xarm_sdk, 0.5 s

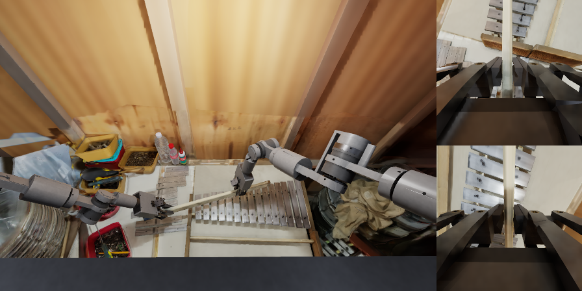R 541 -99 139, 0 10 -99, 96 28 3, 14. L 446 229 135, 16 -45 -88, -96 -28 -3, 15. Base. Camera 107 1 1110, 59 0 -80, 0 -100 0
right.set_servo_cartesian([541.3, -99.2, 138.5, 178.2, -5.6, 106.3])
right.set_gripper_position(164)
left.set_servo_cartesian([445.8, 228.6, 135.0, -178.0, -28.8, -74.6])
left.set_gripper_position(166)
base.move(0.0, 0.0, 0.0)

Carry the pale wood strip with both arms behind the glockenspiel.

right.set_servo_cartesian([556.9, -120.9, 135.9, 177.5, -5.5, 105.5])
right.set_gripper_position(0)
left.set_servo_cartesian([466.4, 208.1, 133.9, -177.2, -28.5, -75.9])
left.set_gripper_position(0)
